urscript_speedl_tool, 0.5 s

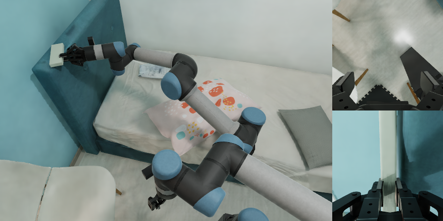R -515 721 886, -97 0 -23, 0 100 0, 14. L 6 814 228, 2 100 -2, 83 -1 56, 85. Camera 1679, 0 80 61, 100 0 0

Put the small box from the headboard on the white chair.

speedl(in_tool([0.000, -0.029, -0.015, 0.00, 0.00, 0.00]), a=5) # right
rq_move(254) # right
speedl(in_tool([0.000, 0.000, 0.000, 0.00, 0.00, 0.00]), a=5) # left
rq_move(0) # left
